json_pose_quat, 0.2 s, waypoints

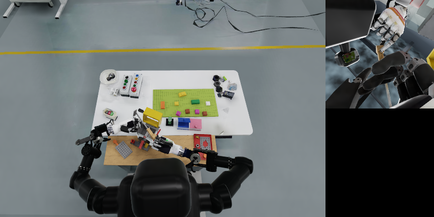R 284 21 339, 40 40 82, 52 64 -57, 24, tips -71 111 181, -80 165 200, -69 120 145, -87 120 134, -108 124 126. L 340 109 298, -46 -74 48, 70 -64 -31, 33, tips -1 139 171, 4 196 183, 17 143 132, 32 153 122, 53 161 116. Camera 17 -17 1193, 45 -1 -89, -1 -100 0
{"right": {"position": [0.284, 0.021, 0.339], "rotation": [0.897, -0.269, 0.126, -0.328], "gripper": 0.024, "thumb": [-0.071, 0.111, 0.181], "index": [-0.080, 0.165, 0.200], "middle": [-0.069, 0.120, 0.145], "ring": [-0.087, 0.120, 0.134], "little": [-0.108, 0.124, 0.126]}, "left": {"position": [0.340, 0.109, 0.298], "rotation": [0.277, 0.391, 0.323, -0.816], "gripper": 0.033, "thumb": [-0.001, 0.139, 0.171], "index": [0.004, 0.196, 0.183], "middle": [0.017, 0.143, 0.132], "ring": [0.032, 0.153, 0.122], "little": [0.053, 0.161, 0.116]}}

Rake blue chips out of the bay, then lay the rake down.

{"right": {"position": [0.267, -0.020, 0.313], "rotation": [0.884, -0.309, 0.010, -0.350], "gripper": 0.006}, "left": {"position": [0.338, 0.147, 0.276], "rotation": [0.285, 0.463, 0.400, -0.738], "gripper": 0.038, "thumb": [-0.001, 0.140, 0.171]}}
